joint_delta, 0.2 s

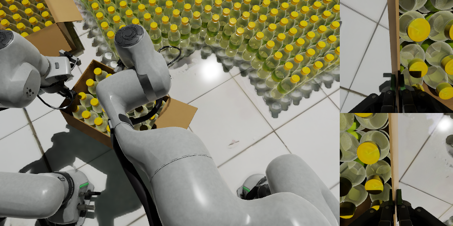R joints -56 -40 98 -118 41 115 -38, 360 35 179, 1 -8 -100, 89 -45 4, 8. L joints -3 -29 -1 -162 -1 132 26, 333 357 178, -3 -1 -100, -45 -89 2, 9. Camera 57 -47 925, 28 3 -96, 2 -100 -3

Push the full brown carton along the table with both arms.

R479501520546515485517492 L528498527515524493536491
